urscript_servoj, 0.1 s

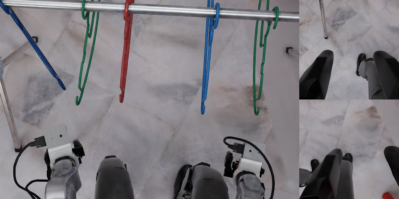R joints 10 0 -11 32 -2 12 12, 178 -208 579, 56 -7 -82, -17 -99 -3, 50. L joints 20 11 6 -14 -22 51 15, 179 242 656, 48 25 -84, 31 -94 -10, 50. Camera 92 26 1706, 20 1 -98, 5 -100 0
servoj([0.1689, -0.0087, -0.1992, 0.5606, -0.0378, 0.2179, 0.2029]) # right
rq_move(73) # right
servoj([0.3489, 0.1967, 0.0998, -0.2527, -0.3787, 0.8840, 0.2638]) # left
rq_move(74) # left

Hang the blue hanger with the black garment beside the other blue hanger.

servoj([0.2326, -0.0108, -0.1817, 0.3990, -0.0240, 0.3095, 0.2211]) # right
rq_move(77) # right
servoj([0.3355, 0.1889, 0.1406, -0.3216, -0.4073, 0.9588, 0.2955]) # left
rq_move(77) # left
